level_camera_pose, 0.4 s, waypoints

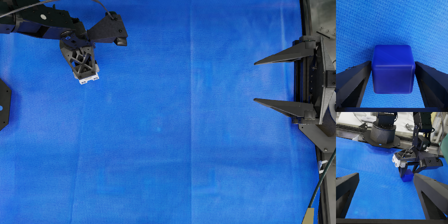R 189 507 161, -100 5 2, 1 -19 98, 56. L -181 771 286, -1 100 0, 35 0 -94, 43. Camera 801, 5 98 20, 100 -5 0
R547627290400505502501481598056 L455693322499600500535500406043

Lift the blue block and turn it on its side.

L455693322499600500535500406000
